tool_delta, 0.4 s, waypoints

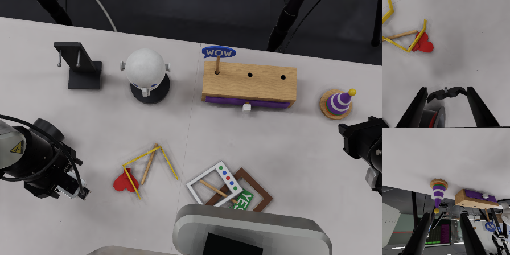R 350 786 203, -13 80 59, -97 1 -23, 53. L -283 865 104, 24 96 -17, -53 -2 -85, 73. Camera 934, 0 97 24, 100 0 0

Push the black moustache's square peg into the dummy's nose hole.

R515526479500500500501 L525428492521499436459
